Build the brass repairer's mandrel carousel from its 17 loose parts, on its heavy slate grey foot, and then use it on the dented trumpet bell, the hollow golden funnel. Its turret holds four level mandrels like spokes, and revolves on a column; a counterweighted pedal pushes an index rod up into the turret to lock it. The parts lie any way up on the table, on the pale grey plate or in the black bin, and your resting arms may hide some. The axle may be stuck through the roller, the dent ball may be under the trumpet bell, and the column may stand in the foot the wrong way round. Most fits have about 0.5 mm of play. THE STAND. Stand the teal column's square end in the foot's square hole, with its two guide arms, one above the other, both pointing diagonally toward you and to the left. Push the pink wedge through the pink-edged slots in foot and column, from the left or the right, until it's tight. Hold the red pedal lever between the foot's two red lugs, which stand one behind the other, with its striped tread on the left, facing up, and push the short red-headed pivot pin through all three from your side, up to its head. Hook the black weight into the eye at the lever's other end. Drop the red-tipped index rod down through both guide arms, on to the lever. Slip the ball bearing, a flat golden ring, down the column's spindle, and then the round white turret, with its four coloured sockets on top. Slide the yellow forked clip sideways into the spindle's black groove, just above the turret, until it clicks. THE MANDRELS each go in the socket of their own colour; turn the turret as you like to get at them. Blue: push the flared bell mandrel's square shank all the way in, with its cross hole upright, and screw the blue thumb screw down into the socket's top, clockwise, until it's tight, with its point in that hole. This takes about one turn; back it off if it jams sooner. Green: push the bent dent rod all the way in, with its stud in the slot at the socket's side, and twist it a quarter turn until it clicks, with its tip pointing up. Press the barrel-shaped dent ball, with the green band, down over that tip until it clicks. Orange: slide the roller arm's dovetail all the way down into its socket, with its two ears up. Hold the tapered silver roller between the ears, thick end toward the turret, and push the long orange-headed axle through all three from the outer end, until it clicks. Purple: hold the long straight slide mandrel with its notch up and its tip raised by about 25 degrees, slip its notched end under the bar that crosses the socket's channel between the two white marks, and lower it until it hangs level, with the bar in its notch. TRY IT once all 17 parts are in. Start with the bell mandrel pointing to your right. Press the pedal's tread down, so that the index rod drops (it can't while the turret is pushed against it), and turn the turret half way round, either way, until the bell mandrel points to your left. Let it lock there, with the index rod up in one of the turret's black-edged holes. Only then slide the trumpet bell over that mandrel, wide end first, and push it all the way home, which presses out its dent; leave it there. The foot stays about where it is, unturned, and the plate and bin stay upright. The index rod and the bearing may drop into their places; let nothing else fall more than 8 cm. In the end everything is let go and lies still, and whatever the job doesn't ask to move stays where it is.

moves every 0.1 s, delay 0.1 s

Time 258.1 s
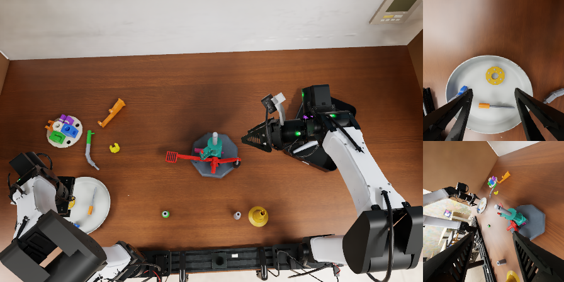C569 R525673316410543508539572558063 L393714283474597499495500600068

L499498502
L499499502
L499499502
L499499501
L499499501
L499499502
L499499501
L500499501
hold
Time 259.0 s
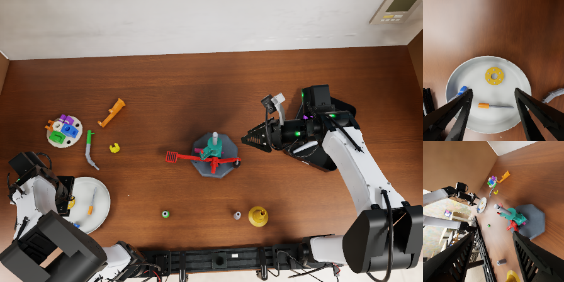C569 R525674316410543508539572558063 L392713283474597499495499600068

hold
L498509500501500500483
L495517500501500500483
L498522498500500498492
L505529493497501495500
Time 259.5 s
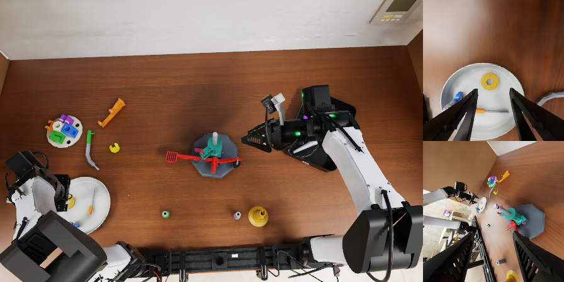C569 R525674316410543508539572558063 L389713285469595504494494600051

L509532491495502493500
L509530490495502494500
L509528491496502494500
L510524490496502494500
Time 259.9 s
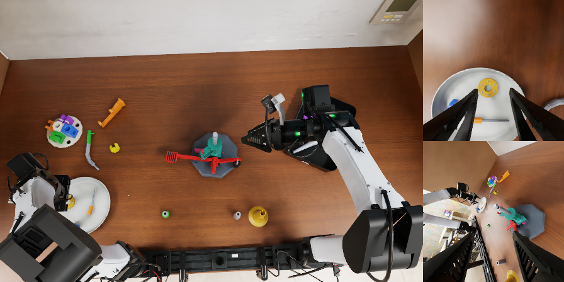C569 R525674316410543508539572558063 L387717286469595504494494600051

L510524490496502494500
L510524491496502494500
L510526491496502494500
L511525491496502494500
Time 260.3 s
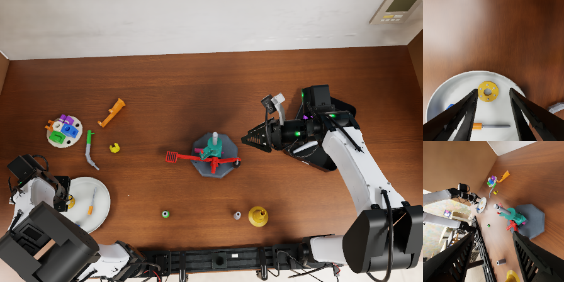C569 R525674316410543508539572558063 L386719286470595505494493600051

L512522490496501494500
L513520490496501494500
L512518490496501495500
L512518490496501495500
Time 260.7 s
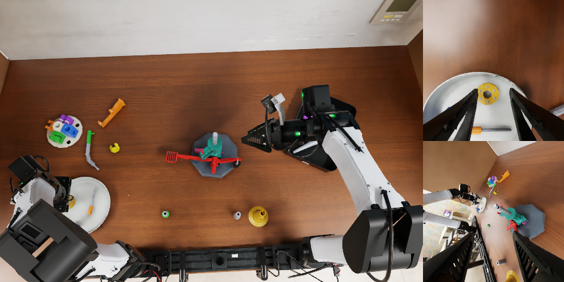C569 R525674316410543508539572558063 L386721286470595505495493600051

L512518490496501495500
L512517491496501495500
L510514492496501495500
L505507496498501497500
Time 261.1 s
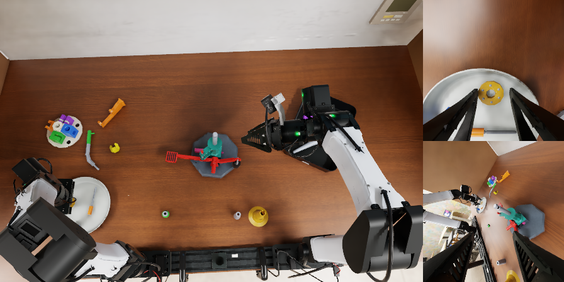C569 R525674316410543508539572558063 L388724284473596503495496600051

L503503498
L502502499
L502501499
hold
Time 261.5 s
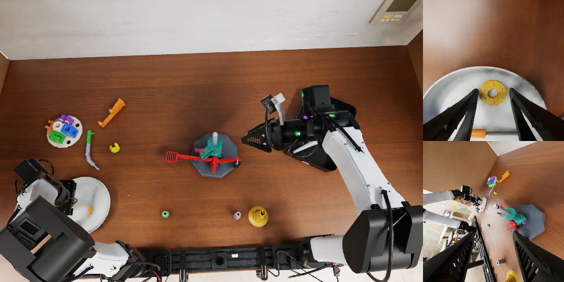C569 R525674316410543508539572558063 L389725284474597502496497600051

L501500499500500500460
L501500499500500500460
L501500500500500500460
L500500500500500500460
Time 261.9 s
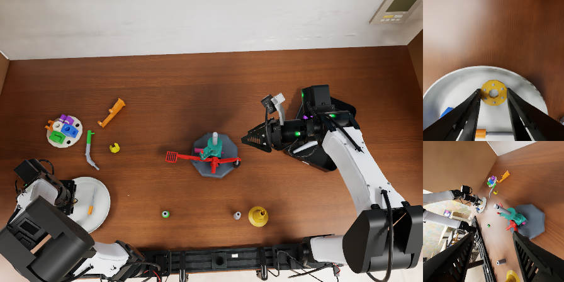C569 R525674316410543508539572558063 L389725284474597502496497600042

L500500500500500500460
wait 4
L507485494497501497490
L513469489495502494490
L515452509498511498490
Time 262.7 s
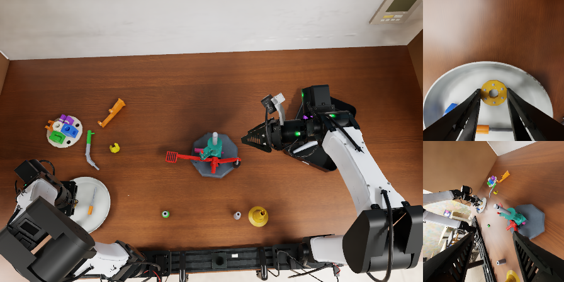C569 R525674316410543508539572558063 L393724280480598497496502600042

L506439538506519505490
L511435559510528508490
L522440564509534506490
L533446563508537504490
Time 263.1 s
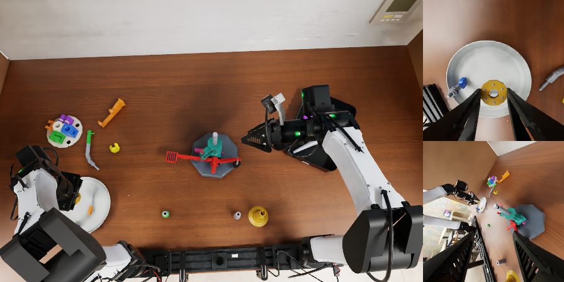C569 R525674316410543508539572558063 L401710287483599498517505598042

L538448561508538503490
L544449558508538503490
L548449556508538503490
L553450551508538502490
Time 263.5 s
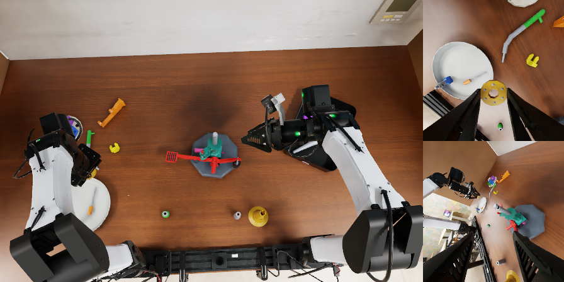C569 R525674316410543508539572558063 L417698302485599507555503583042

L556453547507539501490
L560457542506539500490
L563461539505539500490
L567462534505539500490
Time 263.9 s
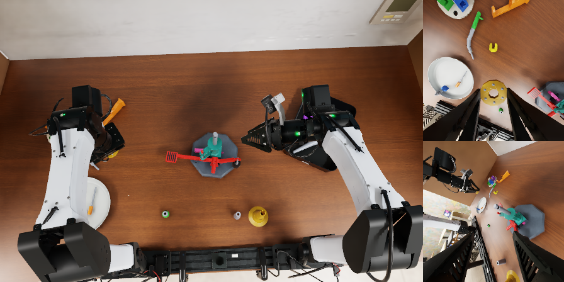C569 R525674316410543508539572558063 L436685313490598514585501553042

L570462530506539500490
L573464524506539499490
L574465520506539498490
L576468515506539498490
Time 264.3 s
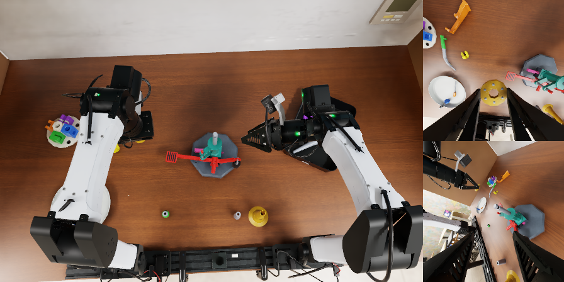C569 R525674316410543508539572558063 L459676319497598518599500513042

L578470512506539498490
L581473507507539497490
L583475505508539496490
L581482504509535496490
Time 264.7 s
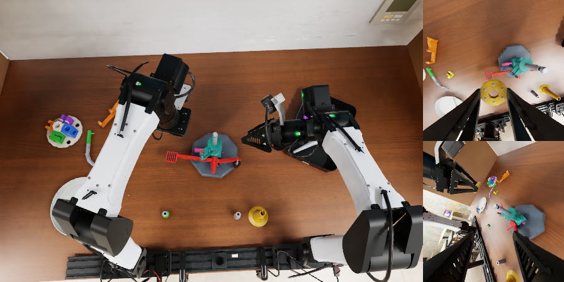C569 R525674316410543508539572558063 L484669320507598520596499471042

L580488505509532495490
L555501504506521496490
L532511502504513497490
L512513499502506499490
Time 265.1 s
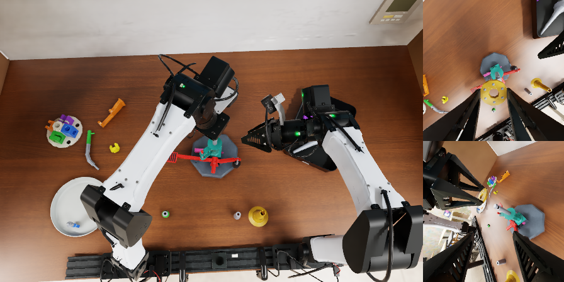C569 R525674316410543508539572558063 L505669320516596521582499443042

L504513497
L503505496501502499490
L503499496502502498490
L504493497503501497490
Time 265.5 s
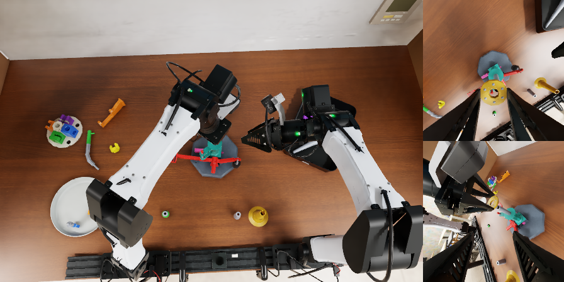C569 R525674316410543508539572558063 L505677320514597518581499441042

L504489498504501497490
L504489499504501497490
L504489499503501497490
L504489499503501498490
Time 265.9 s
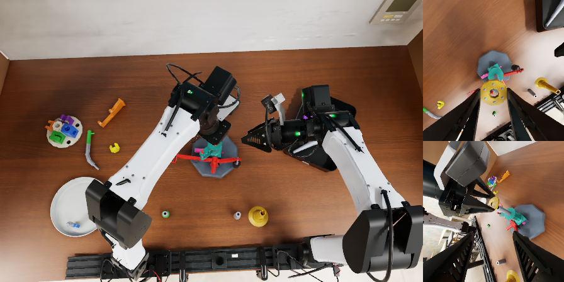C569 R525674316410543508539572558063 L505678319515597518581499441042

L504489499503501498490
L504489499503501498490
L504489499503501498490
L503491500503501498490
L502493501
